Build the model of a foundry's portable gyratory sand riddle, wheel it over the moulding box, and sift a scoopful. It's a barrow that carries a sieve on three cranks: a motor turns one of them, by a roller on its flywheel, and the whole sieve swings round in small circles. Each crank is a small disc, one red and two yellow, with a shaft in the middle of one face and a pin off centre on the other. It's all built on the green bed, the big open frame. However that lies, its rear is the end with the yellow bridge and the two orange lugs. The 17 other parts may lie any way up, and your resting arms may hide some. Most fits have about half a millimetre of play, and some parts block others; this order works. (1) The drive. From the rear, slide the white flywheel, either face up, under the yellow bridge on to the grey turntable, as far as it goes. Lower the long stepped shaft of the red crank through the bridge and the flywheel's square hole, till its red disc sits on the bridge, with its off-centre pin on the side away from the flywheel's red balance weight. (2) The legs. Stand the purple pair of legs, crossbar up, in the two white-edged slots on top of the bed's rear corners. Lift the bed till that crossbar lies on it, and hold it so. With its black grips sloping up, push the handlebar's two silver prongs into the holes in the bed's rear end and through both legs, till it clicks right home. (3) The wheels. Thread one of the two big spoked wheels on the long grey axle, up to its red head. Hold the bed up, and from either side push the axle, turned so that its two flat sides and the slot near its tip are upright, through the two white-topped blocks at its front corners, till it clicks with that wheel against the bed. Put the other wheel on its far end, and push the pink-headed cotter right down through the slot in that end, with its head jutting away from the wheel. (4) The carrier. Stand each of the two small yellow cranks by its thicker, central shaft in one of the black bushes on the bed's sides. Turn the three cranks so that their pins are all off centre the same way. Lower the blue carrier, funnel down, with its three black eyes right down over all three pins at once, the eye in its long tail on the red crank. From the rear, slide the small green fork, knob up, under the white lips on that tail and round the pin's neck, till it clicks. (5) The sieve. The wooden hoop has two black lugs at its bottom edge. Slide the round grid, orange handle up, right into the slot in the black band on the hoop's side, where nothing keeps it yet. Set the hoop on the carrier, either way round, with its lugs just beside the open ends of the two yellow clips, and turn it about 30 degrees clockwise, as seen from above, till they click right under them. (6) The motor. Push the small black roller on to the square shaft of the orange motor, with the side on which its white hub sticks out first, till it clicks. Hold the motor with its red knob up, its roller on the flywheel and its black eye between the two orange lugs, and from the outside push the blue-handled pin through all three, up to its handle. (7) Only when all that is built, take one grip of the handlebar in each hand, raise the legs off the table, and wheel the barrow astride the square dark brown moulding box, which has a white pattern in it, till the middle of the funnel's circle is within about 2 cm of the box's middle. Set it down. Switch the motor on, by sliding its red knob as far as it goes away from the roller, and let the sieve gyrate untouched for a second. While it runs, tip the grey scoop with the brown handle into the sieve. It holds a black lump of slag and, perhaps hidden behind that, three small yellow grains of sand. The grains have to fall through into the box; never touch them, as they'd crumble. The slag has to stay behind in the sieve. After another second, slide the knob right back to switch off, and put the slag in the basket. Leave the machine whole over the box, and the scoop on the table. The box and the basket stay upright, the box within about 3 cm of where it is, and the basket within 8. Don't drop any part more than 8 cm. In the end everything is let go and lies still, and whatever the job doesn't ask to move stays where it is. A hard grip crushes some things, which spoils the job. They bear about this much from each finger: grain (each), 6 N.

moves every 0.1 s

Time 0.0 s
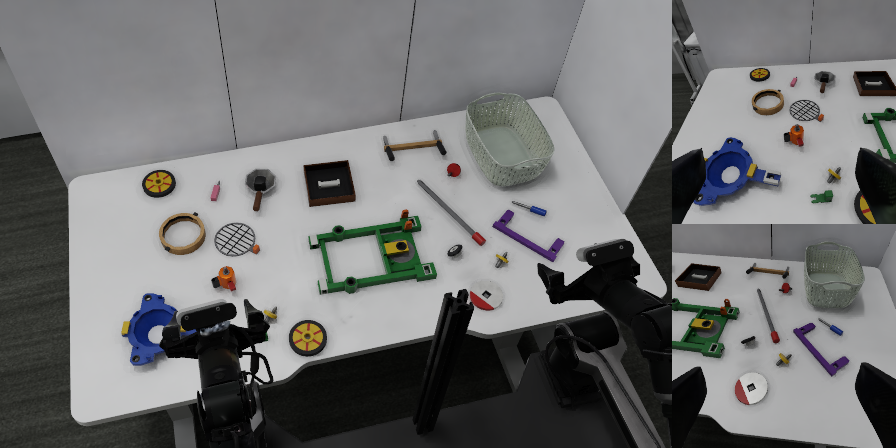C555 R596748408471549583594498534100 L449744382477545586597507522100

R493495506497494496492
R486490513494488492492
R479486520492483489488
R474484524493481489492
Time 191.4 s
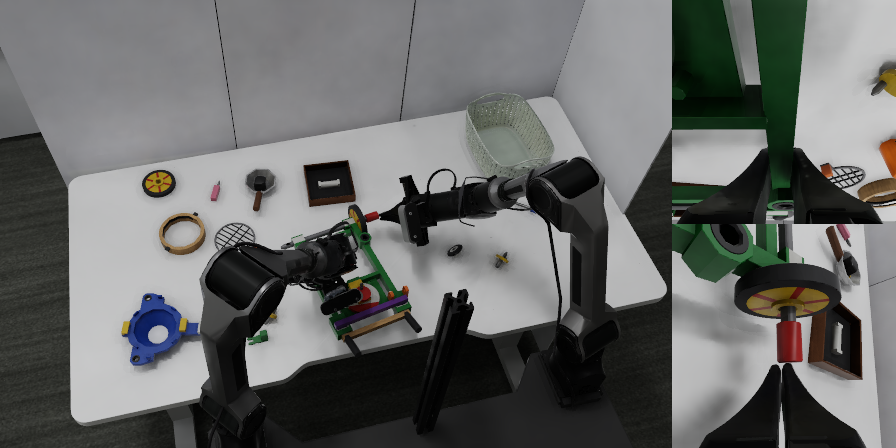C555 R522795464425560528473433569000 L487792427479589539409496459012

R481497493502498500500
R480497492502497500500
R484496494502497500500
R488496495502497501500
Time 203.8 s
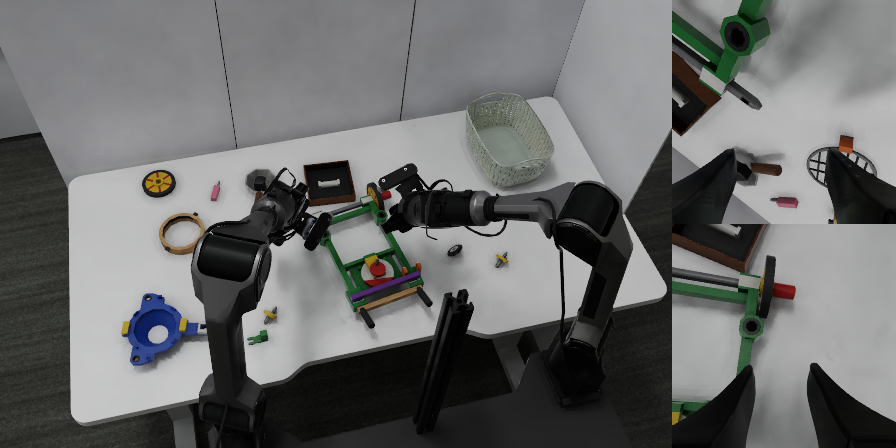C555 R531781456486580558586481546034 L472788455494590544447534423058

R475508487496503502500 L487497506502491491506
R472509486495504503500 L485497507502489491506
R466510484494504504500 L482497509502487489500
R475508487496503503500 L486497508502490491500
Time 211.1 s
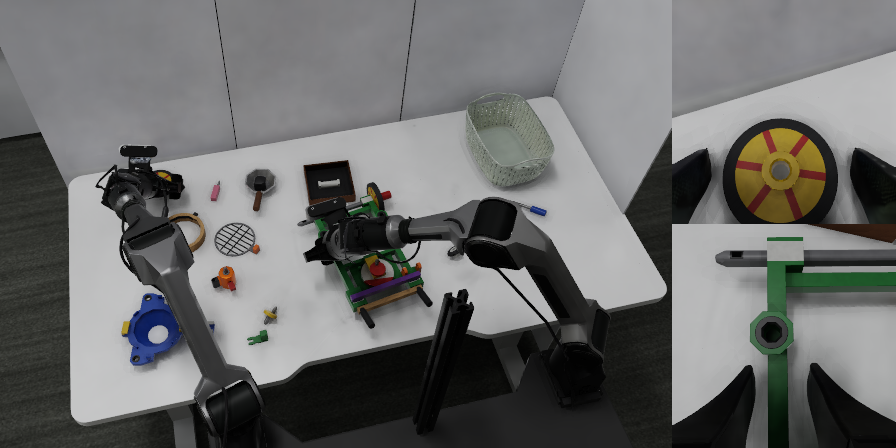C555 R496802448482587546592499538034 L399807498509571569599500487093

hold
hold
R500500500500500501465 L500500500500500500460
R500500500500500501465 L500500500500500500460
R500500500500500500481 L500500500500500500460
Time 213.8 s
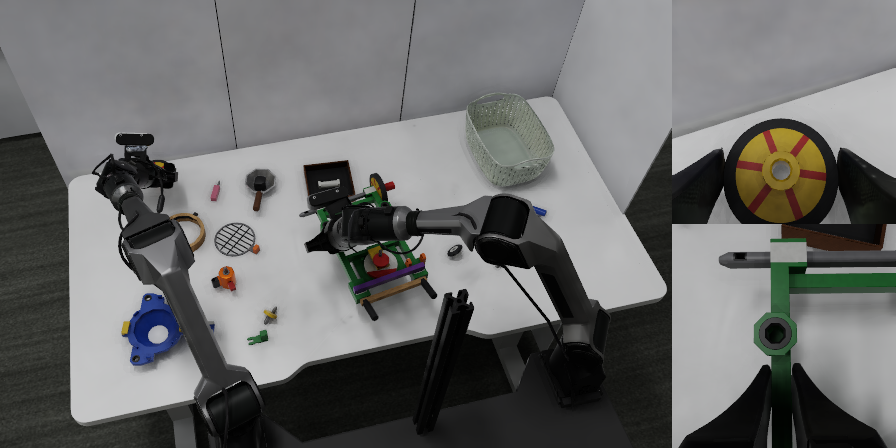C555 R499793447482587545592499539012 L399797498509572569599500487073

R524494479502491500490 L501474499500500499490
R524494476503489501490 L505478497499498496490
R524493474504488502490 L508485495498496493490
R521494476503489502490 L509493494497495492490
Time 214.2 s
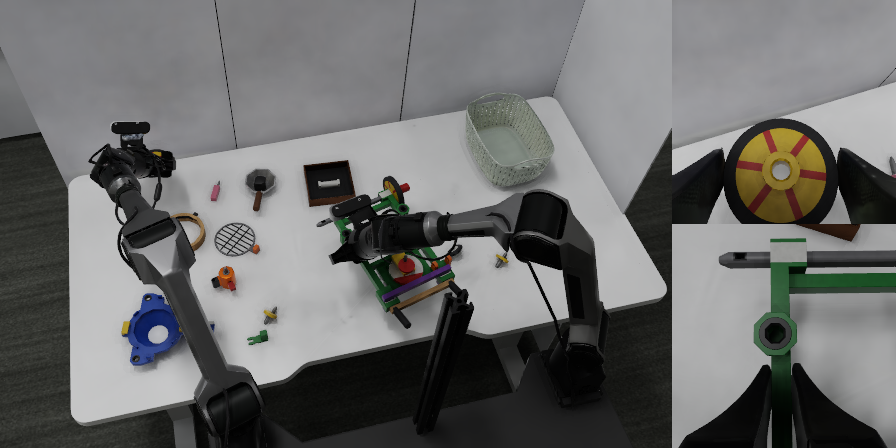C555 R509789439477586545588498548012 L400789498510571569599496490073

R523494476503489501490 L513498490496494489490
R525494474503488501490 L517501488494492486490
R523496476503488501490 L517502489494493487490
R512499484502492501490 L521502488494492484490
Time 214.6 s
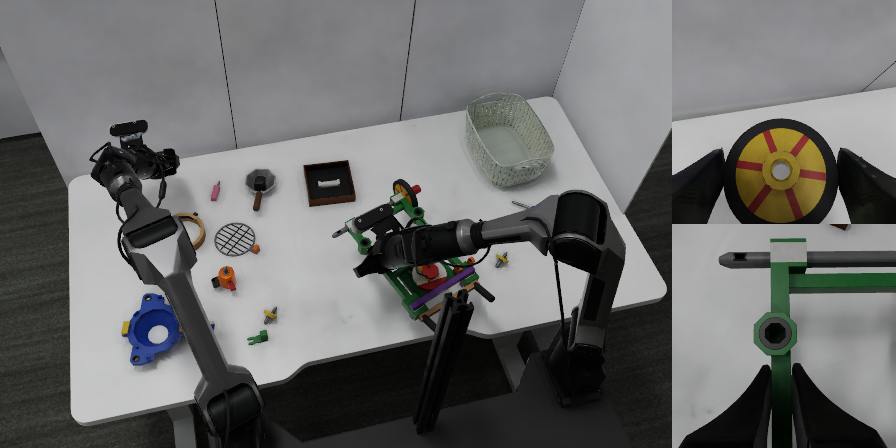C555 R517786432471584545583498556012 L404787495514573567598483499073

R503501492501495501490 L524503486493490483490
R498503496500497500490 L527504484492489480490
R497504497 L529503484492488479490
R498504497 L530502484492487479490
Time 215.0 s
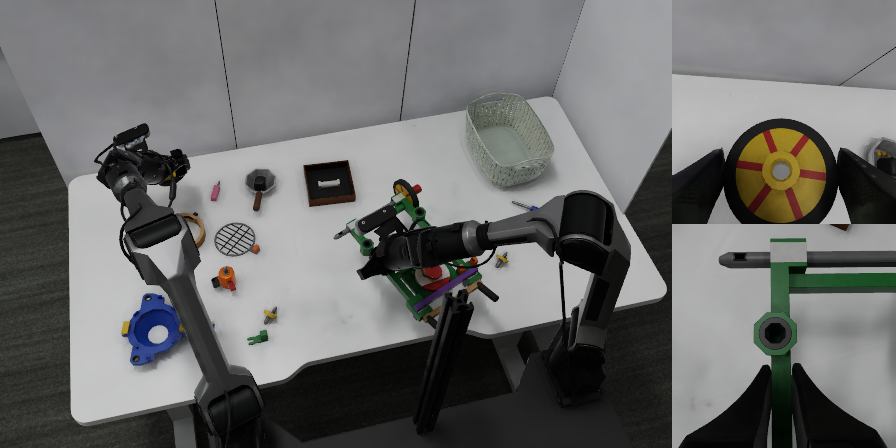C555 R518785431470584545582498558012 L411787489520576562593465514073

R498504497 L529503484492487479490
R498504497 L529503484492487479490
R499504498 L529503484491487479490
R500504499 L529503484490487480490
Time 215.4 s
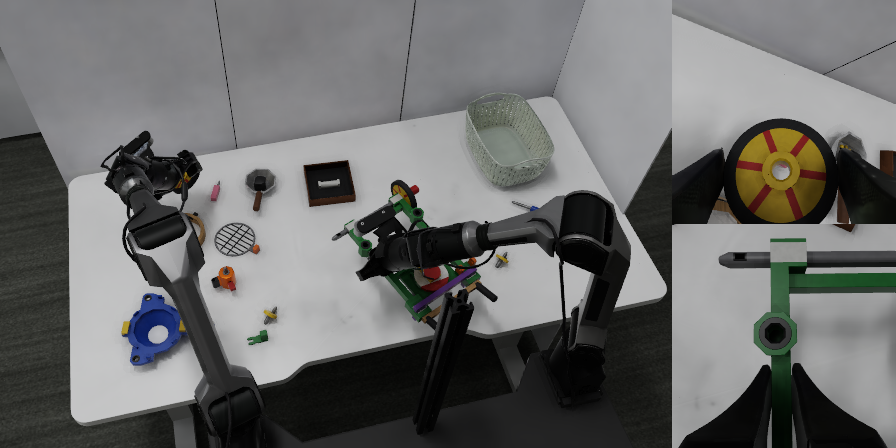C555 R517785431469584545581499559012 L419787484526576559580448531073

R501504499 L530503484490487480490
R501503500 L530503483490487480490
R501502500 L530503483490487480490
L530502483489487481490
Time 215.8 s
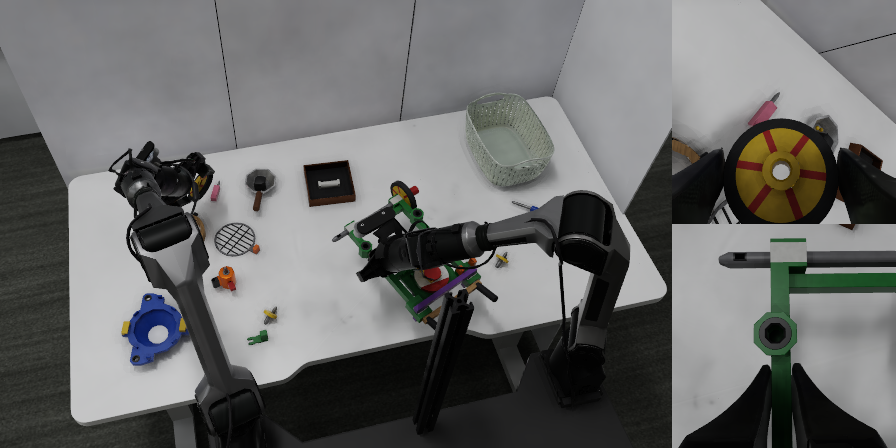C555 R517786431469584544581498559012 L428787479533576556562438548073

L530502483489487481490
L530503483488487481490
L530503482488487481490
L530503482488487481490
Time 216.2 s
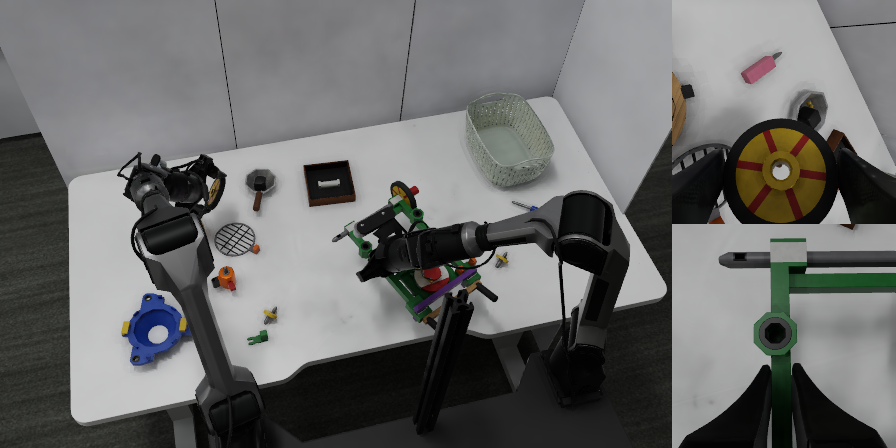C555 R517786431469584544581498559012 L436786473539576552541435564073

L530503482487487481490
L530503482487487481490
L530502482487487482490
L530502482486487482490
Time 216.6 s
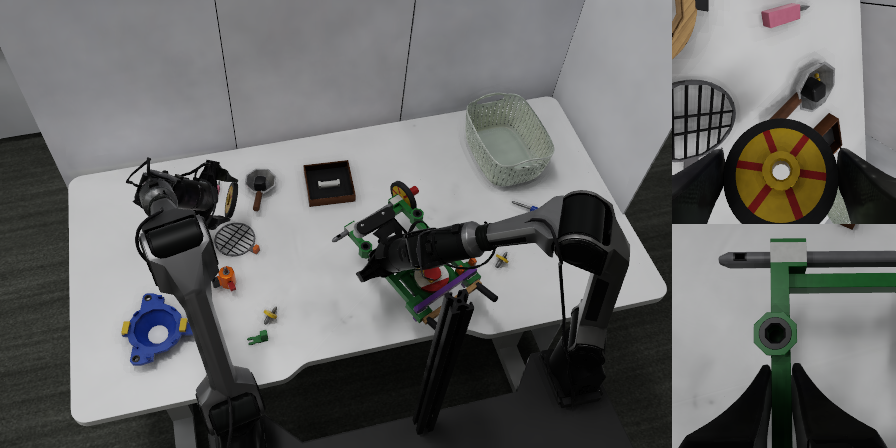C555 R517786431469584544581498559012 L445786468546575548518439577073

L531502482486487482490
L531503481485487482490
L531503481485488483490
L531503480484488483490
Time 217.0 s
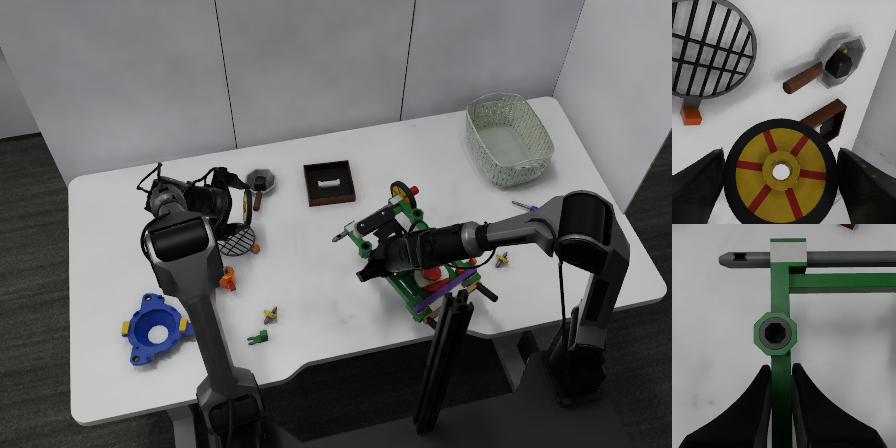C555 R517786431469584544581498559012 L454786462552573544497451587073

L531502480484488483490
L531502480483488483490
L531502480483488484490
L531502480482488484490
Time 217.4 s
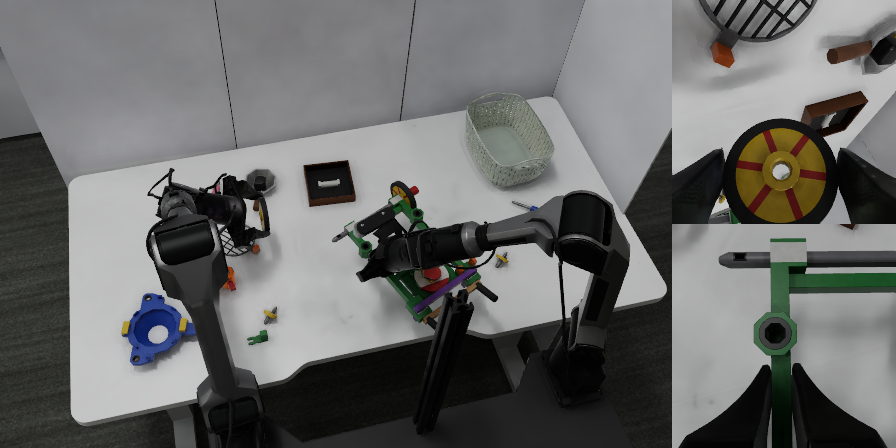C555 R517786431469584544581498559012 L463786456558572539477469592073

L531502480482489484490
L531503480482489484490
L531502479481489485490
L531502479480489485490
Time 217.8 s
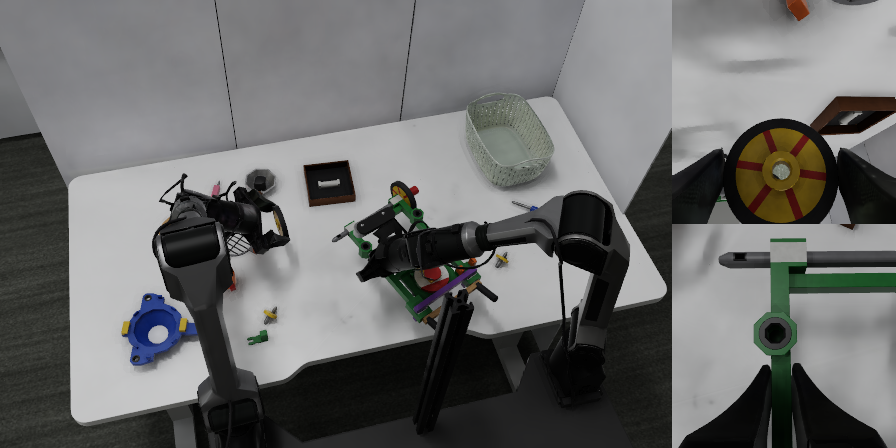C555 R517786431469584544581498559012 L472786451564569533462491592073

L531502479480489485490
L531502479480490486490
L532502478479490486490
L530502479480491487490
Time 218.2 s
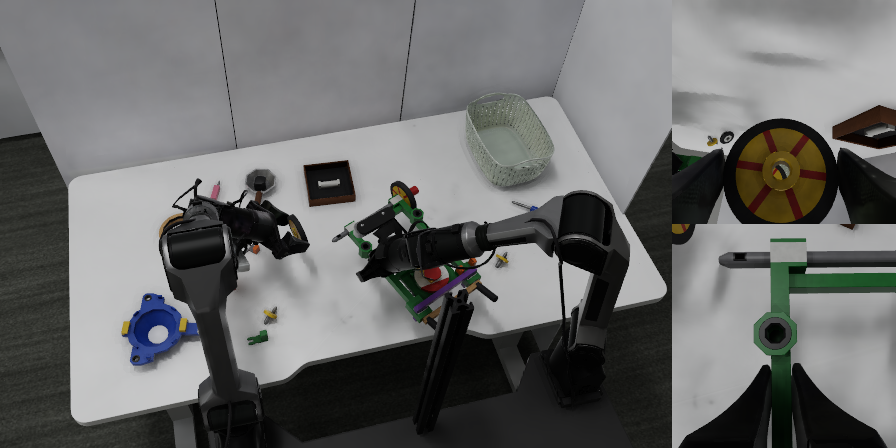C555 R517786431469584544581498559012 L481786445570566527452515586073

L527502481482492489490
L522502484485494491490
L515501488489496493490
L513501490491497494490
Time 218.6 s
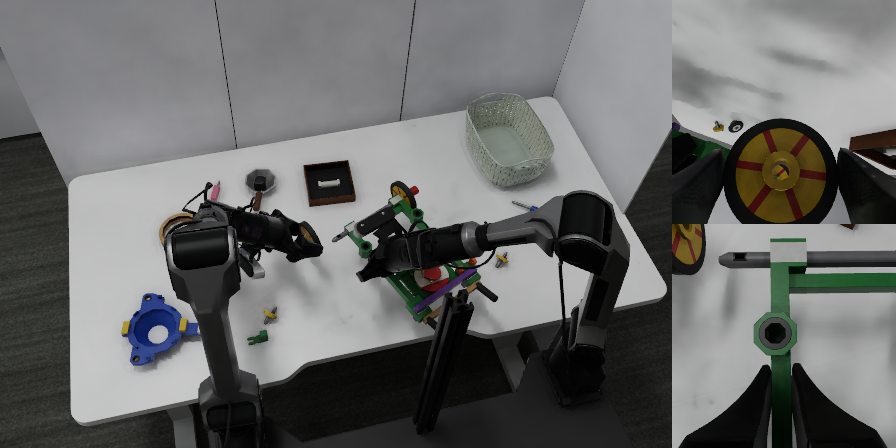C555 R517786431469584544581498559012 L486785441573565523448529580073

L513502490491497494490
L513502489491497495490
L513502489491497495490
L512502490492498495490
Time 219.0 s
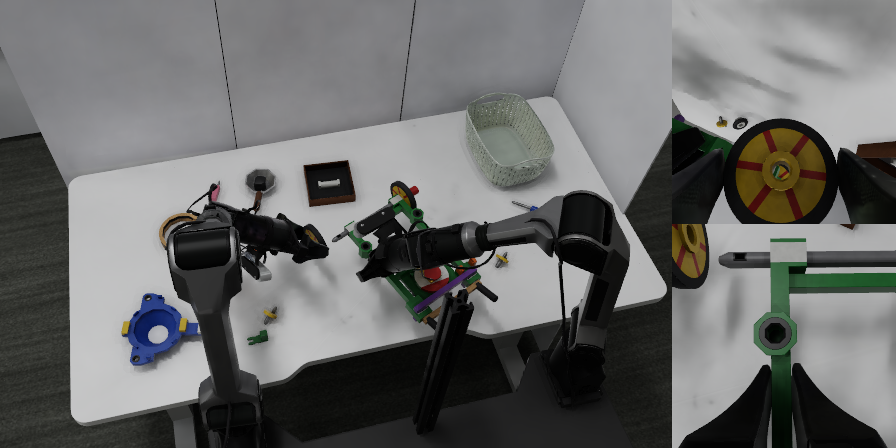C555 R517786431469584544581498559012 L489785440574564521447536577073

L512502490492498495490
L511502491492498495490
L509502492494498496490
L507502493495499497490
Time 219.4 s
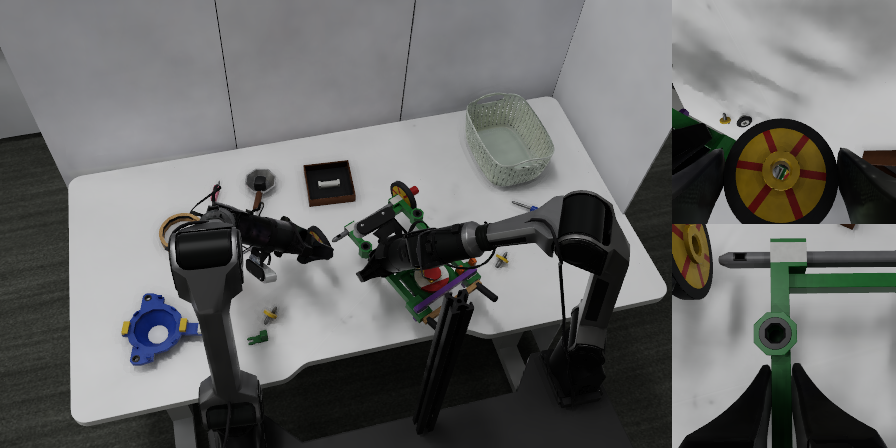C555 R517786431469584544581498559012 L491785438575563519446542573073

L505502494496500497490
L504502495497500497490
L504502495498500498490
L504503495498500498490
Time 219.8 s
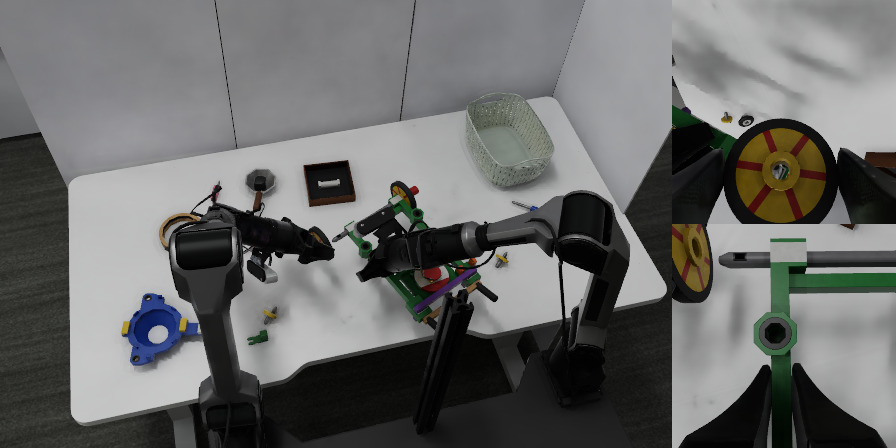C555 R517786431469584544581498559012 L491785438576562519446543573073

L503503496
L502502497
L501502498
L501502499
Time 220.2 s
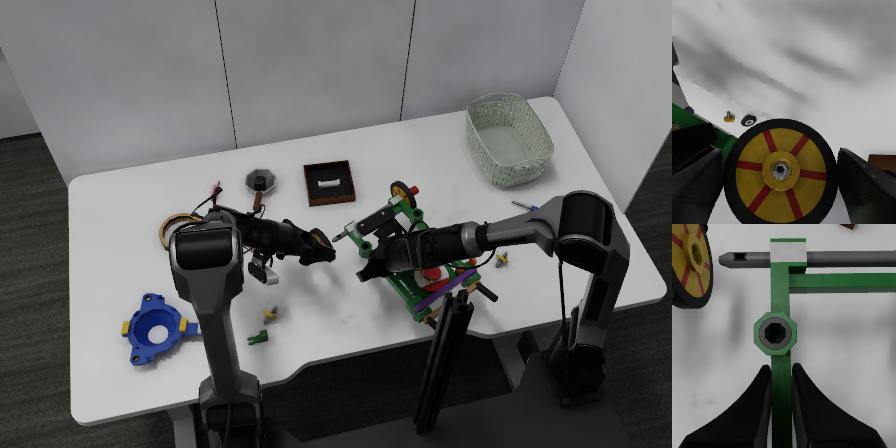C555 R517786431469584544581498559012 L492785437577561518447545572073

hold
hold
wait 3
L502500501
L504500502
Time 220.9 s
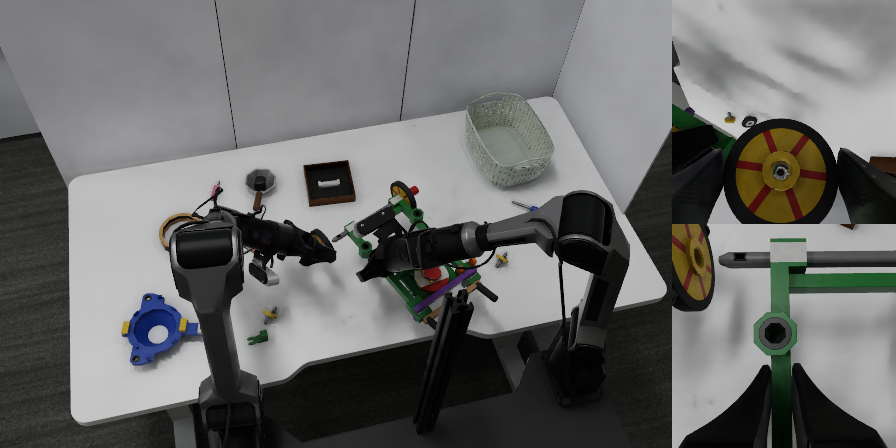C555 R517786431469584544581498559012 L493786437577561518447545572073

L505501503500501501490
L505501504
L502500505
L500499505
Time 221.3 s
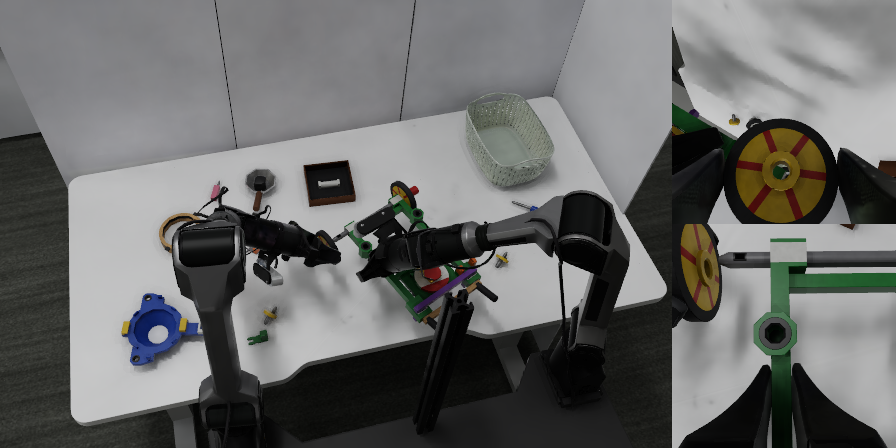C555 R517786431469584544581498559012 L495786436577561516449546573073

L498499506
L498499505
L498499505
L497500505
L498500505
L498500504
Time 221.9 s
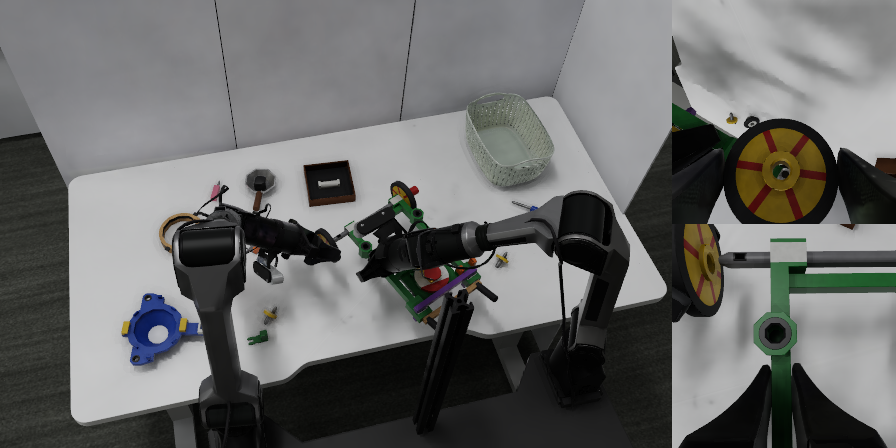C555 R517786431469584544581498559012 L495786437577561517448545573073

L499500502
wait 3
L500501500
L501502500
L502501501
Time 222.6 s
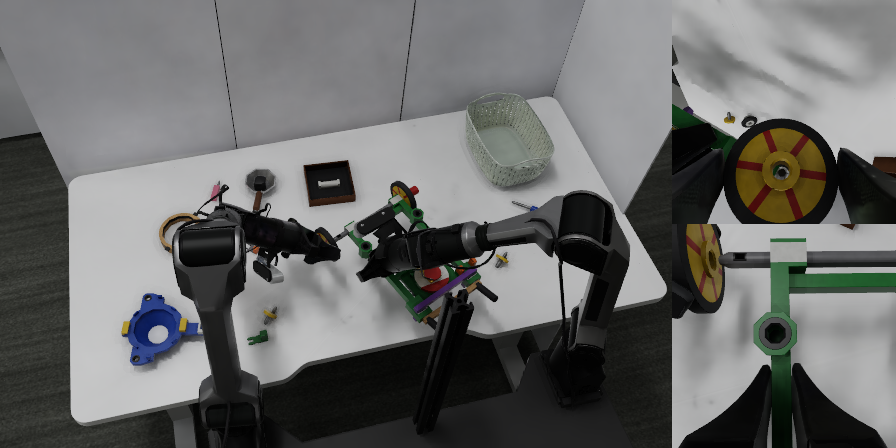C555 R517786431469584544581498559012 L494786438577562517447545572073

L502501501
L502501502
L502501502
L502500501
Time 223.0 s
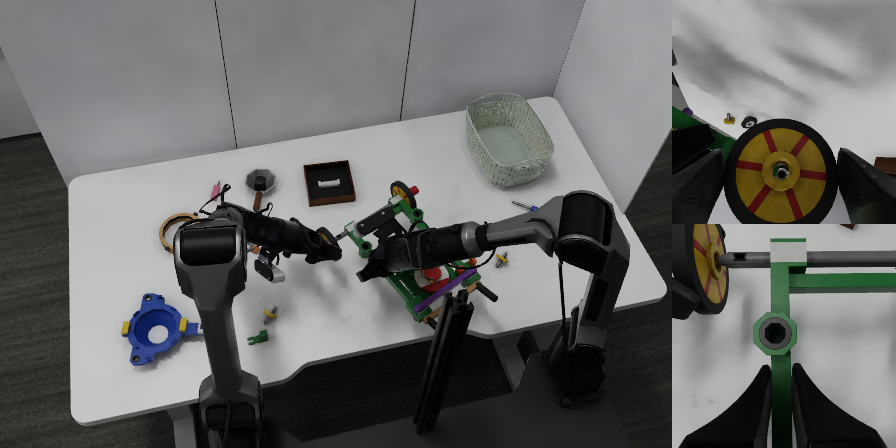C555 R517786431469584544581498559012 L495786438577562517448544573073

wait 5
L501500501
L502500502
L504500503
L505500504
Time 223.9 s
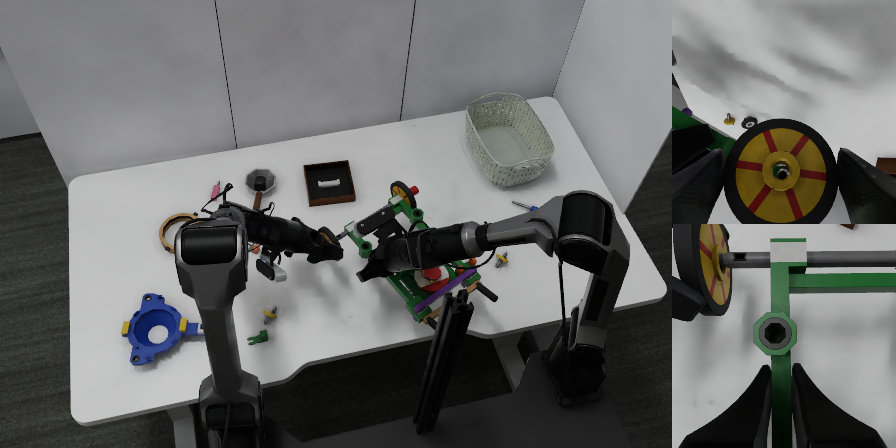C555 R517786431469584544581498559012 L496786439576562517448544573073

L504500503
L502499502
hold
hold
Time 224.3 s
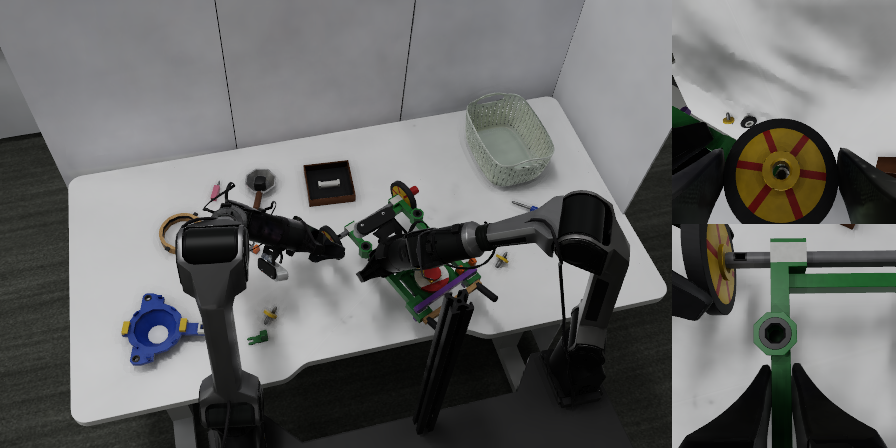C555 R517786431469584544581498559012 L497786439576562517448544573073

hold
L503500502
L506500504
L505500503
L506500503
L506500504
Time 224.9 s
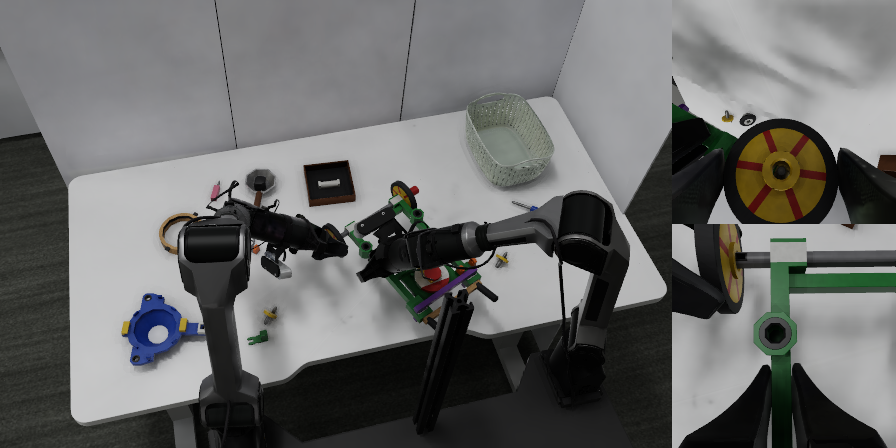C555 R517786431470584544581498559012 L498786441576562517448544573073

L506500504
L506500504
L507500505
L506500505
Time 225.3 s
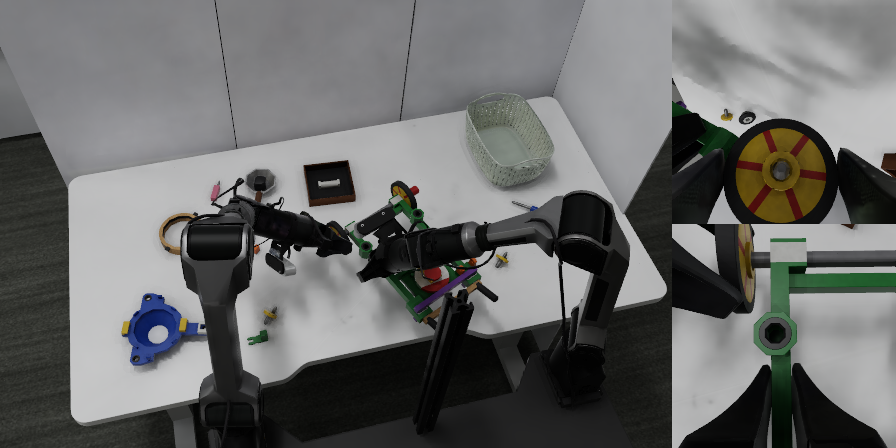C555 R517786431470584544581498559012 L500786442576562517448544573073

L506500505
L506500505
L506499504
L504500503
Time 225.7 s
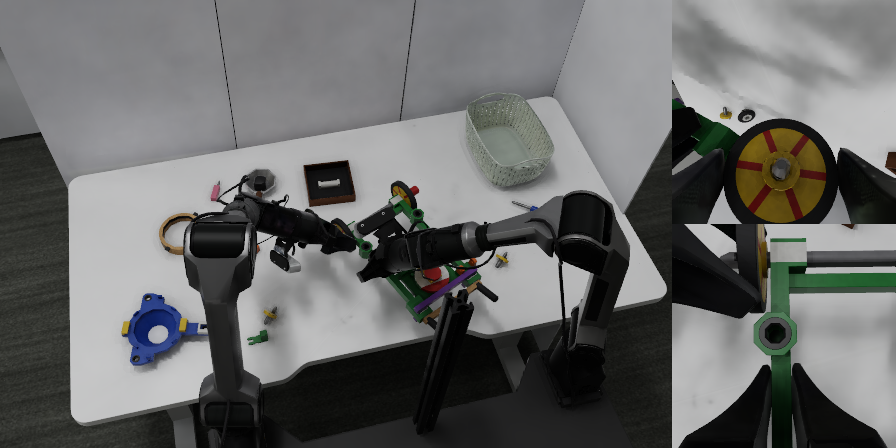C555 R517786431470584544581498559012 L502786444576562517448544573073

L502500502
L500500501
hold
hold
L500500500499500499520
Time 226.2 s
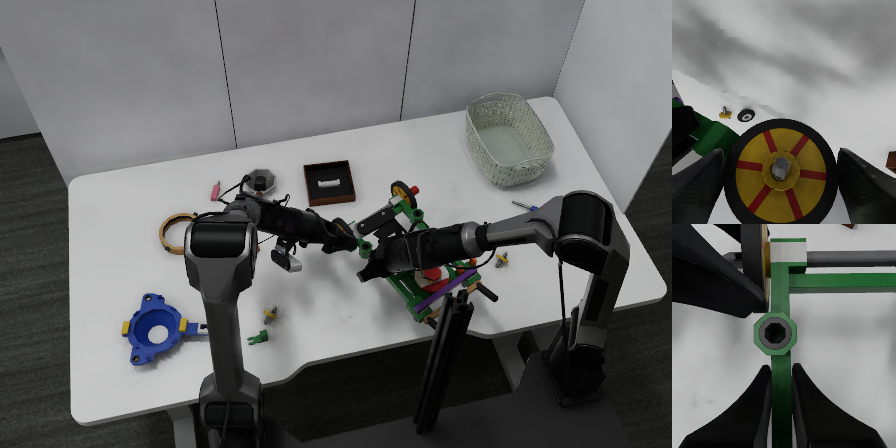C555 R517786431470584544581498559012 L503786444576562517448545573074

L499500500499500500520
L495496499500500500516
L490492497
L481484494
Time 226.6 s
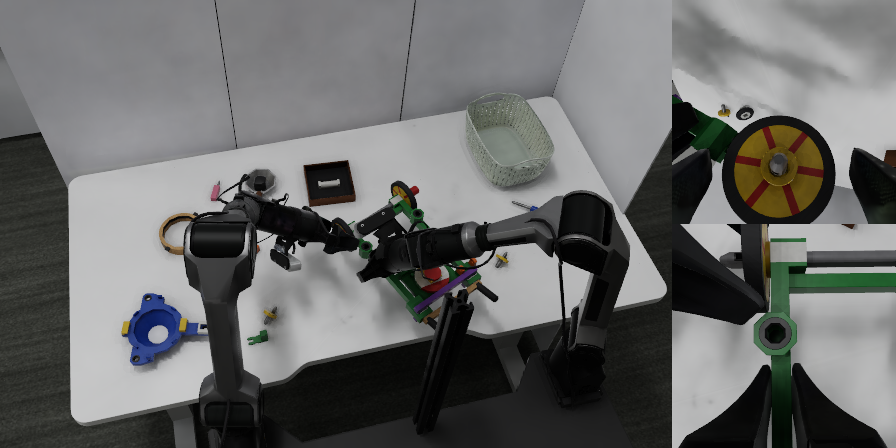C555 R517786431470584544581498559012 L501785444576562518447545572091

L473477492
L479482491
L489490493
L490498499506506504500
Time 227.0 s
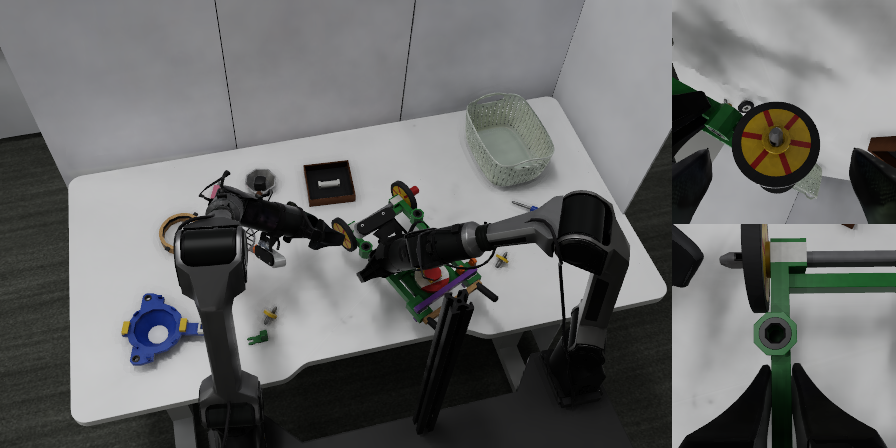C555 R517786431470584544581498559012 L495780443576562518447545572091

L486501504513509508500
L481503508518512511492
L478505510520513513492
R489500510498506502490 L478506512519513513492
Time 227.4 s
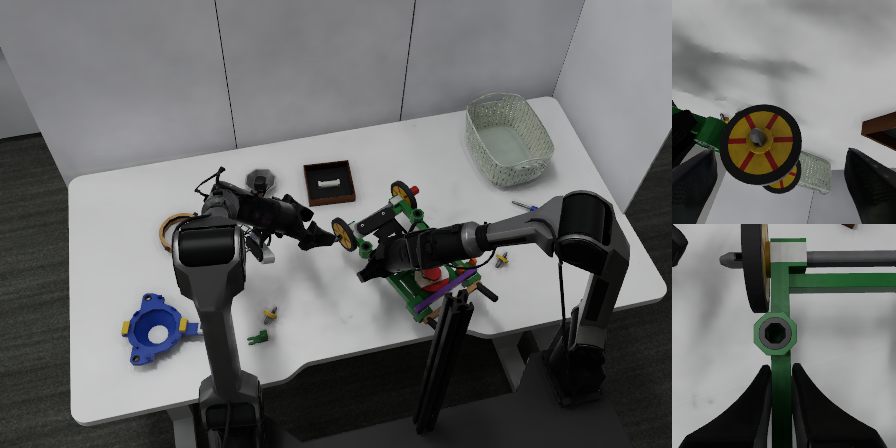C555 R517786431470584544581498559012 L491781446573566520453526584084

R477499520496513505490 L478507512518512513495
R477498519495513505490 L483506508513509510500
R478497523494516505490 L482507508513510511495
R477498526493518505490 L481507509514511512500
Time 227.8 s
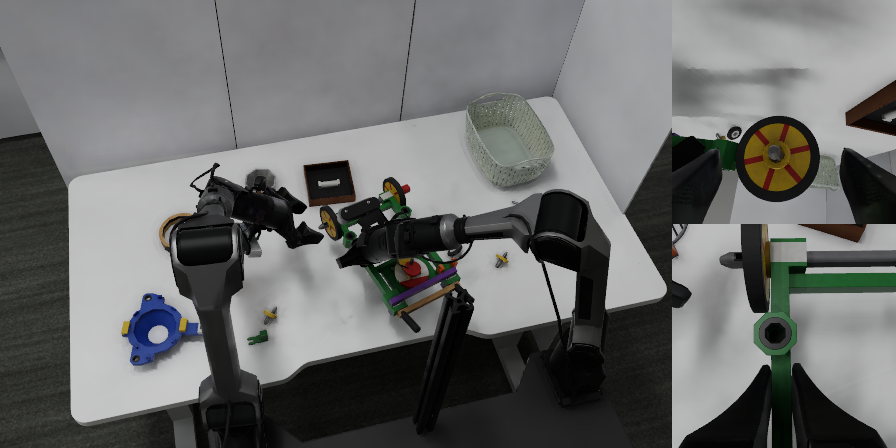C555 R508786437471585545587505548012 L486782449568569523461508592077

R482499522494516504490 L483506508512509510500
R491499512496510503490 L482507509513510511500
R499500505497506501490 L480508510514512513500
R501500502498504501490 L477508512516514515492
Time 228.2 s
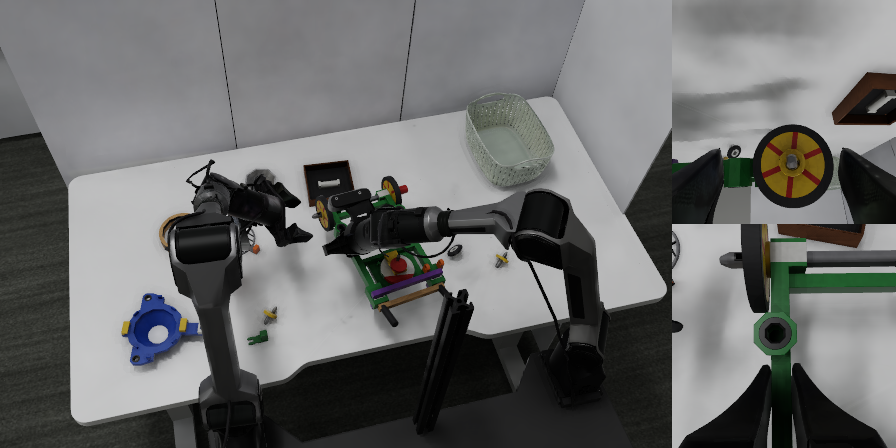C555 R504786441473585545591508540012 L482783452564572525469494595076

R501499502498503501490 L475508512517515516492
R501498502 L475508512517515516492
R501498502 L475508513517516517495
R501498501 L475508513516516517494
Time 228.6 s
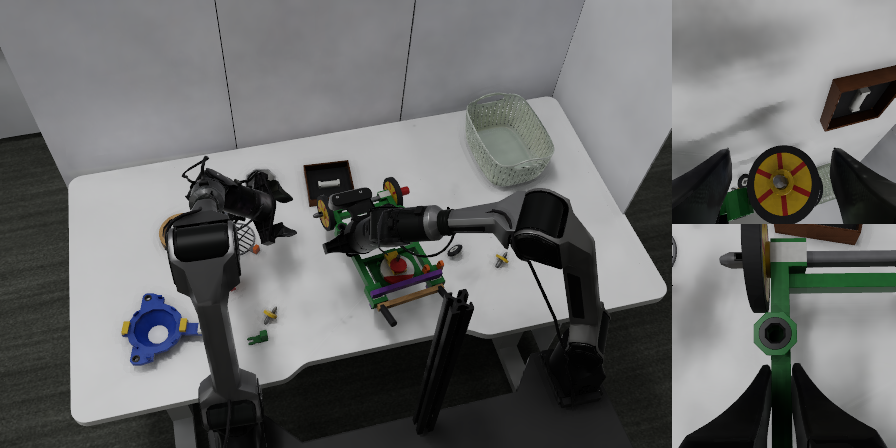C555 R504786441473586544592509538012 L475785456557577529490471595064

L475508513516516517495
L475508513515516517493
L474508513515517517495
L474507513514517518494
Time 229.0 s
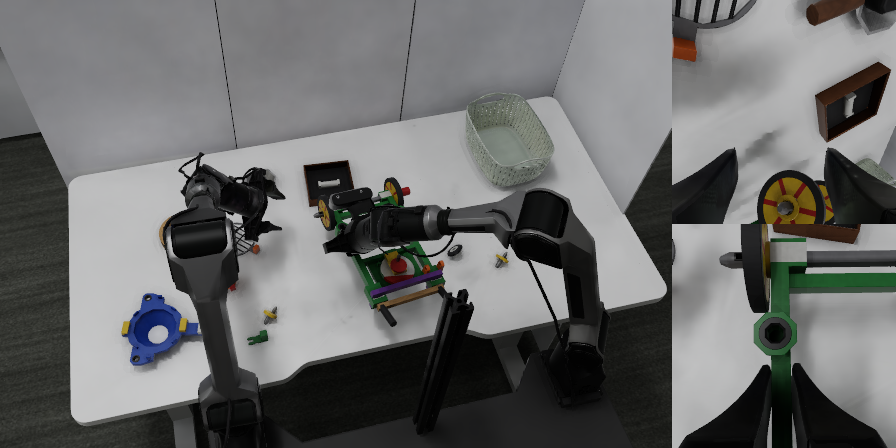C555 R504786441474586544592509538012 L470787460551580531509458590056

L474507514514517518500
L474507514514517518494
L474507513513518518495
L474506513513518518493
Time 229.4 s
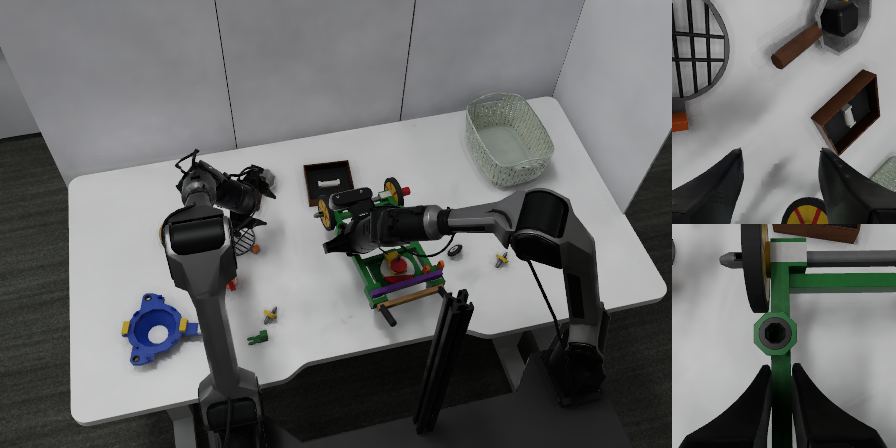C555 R504786441474586544592509538012 L462789464543583535536449578048

L474506513513518518495
L474506514512518519494
L474506514512518519500
L474506514511518519500
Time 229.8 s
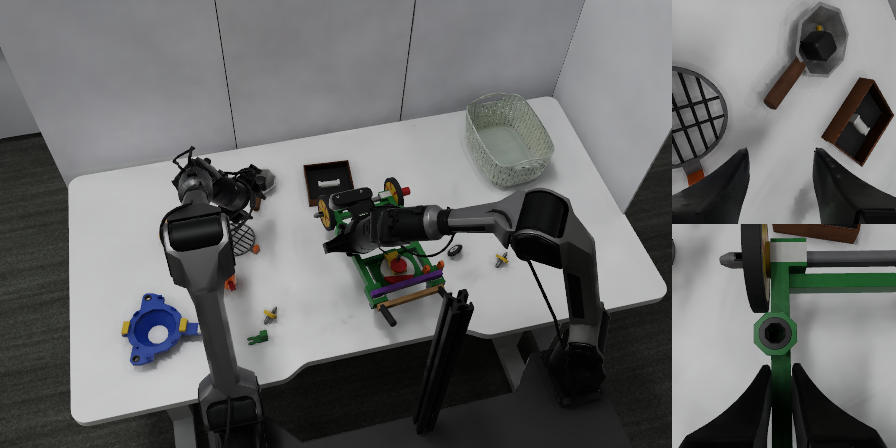C555 R504786441474586544592509538012 L456791468536586538558448562041

L473505514511519519500
L473505514510519519500
L473505514510519520500
L474505513510518520500
